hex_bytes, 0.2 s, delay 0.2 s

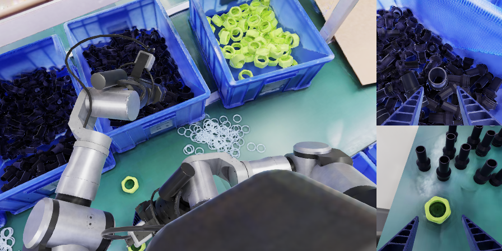R -132 794 -9, -59 67 -45, -62 -1 79, 65. L -104 728 436, 27 72 64, 92 -1 -38, 50. Camera 862, 0 92 38, 100 0 0

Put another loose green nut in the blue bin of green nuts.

7B27FC8DA8008008005868568045F7804806808817
